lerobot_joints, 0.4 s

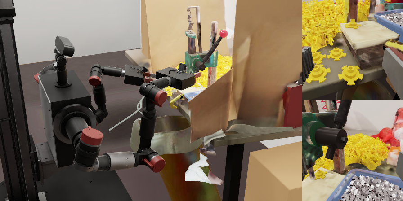R joints 161 -105 -89 -105 10 90 -6, 583 -115 199, 91 42 -5, 42 -91 0, 70. L joints -120 -110 153 -136 36 103 -23, 519 122 84, 92 -34 -19, -35 -94 0, 61. Torso joints 132. Base. Camera -221 -1598 876, 34 83 -44, 92 -38 0
{"right_j1.pos": 160.6, "right_j2.pos": -105.4, "right_j3.pos": -89.2, "right_j4.pos": -104.7, "right_j5.pos": 10.2, "right_j6.pos": 90.0, "right_j7.pos": -6.4, "right_grip.pos": 100, "left_j1.pos": -120.0, "left_j2.pos": -109.5, "left_j3.pos": 153.1, "left_j4.pos": -136.2, "left_j5.pos": 36.2, "left_j6.pos": 102.8, "left_j7.pos": -22.7, "left_grip.pos": 87, "t1.pos": 132.0, "forward.pos": 0.0, "left.pos": 0.0, "turn_left.pos": 0.0}

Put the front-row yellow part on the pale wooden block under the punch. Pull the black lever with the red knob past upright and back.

{"right_j1.pos": 165.0, "right_j2.pos": -107.5, "right_j3.pos": -86.3, "right_j4.pos": -99.2, "right_j5.pos": 8.0, "right_j6.pos": 90.0, "right_j7.pos": -9.1, "right_grip.pos": 100, "left_j1.pos": -117.7, "left_j2.pos": -110.0, "left_j3.pos": 152.2, "left_j4.pos": -135.9, "left_j5.pos": 36.5, "left_j6.pos": 100.2, "left_j7.pos": -20.8, "left_grip.pos": 75, "t1.pos": 132.0, "forward.pos": -0.2, "left.pos": 0.1, "turn_left.pos": 0.0}
